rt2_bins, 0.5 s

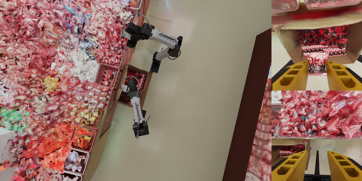R 276 -302 260, 49 2 -87, 3 -100 0, 40. L 165 59 104, 25 -8 -97, -9 -99 6, 31. Camera 95 114 1182, 2 -7 -100, -96 -29 0

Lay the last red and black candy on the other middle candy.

0 128 128 128 128 128 128 148 186 100 173 121 110 119 175
